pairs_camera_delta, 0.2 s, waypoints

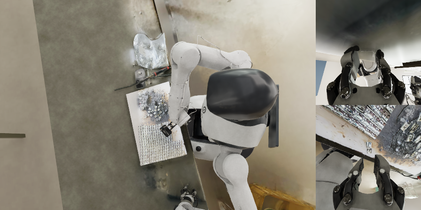R 111 90 1276, 0 16 99, -68 -72 12, 25. L 198 538 1270, 25 -19 95, -82 -57 10, 36. Camera 1356, -1 -16 -99

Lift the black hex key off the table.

R: position x=+0 y=+0 z=+0 rotation rx=+0.0 ry=+0.0 rz=-0.1 grip=+1 | L: position x=+0 y=+0 z=+0 grip=-13
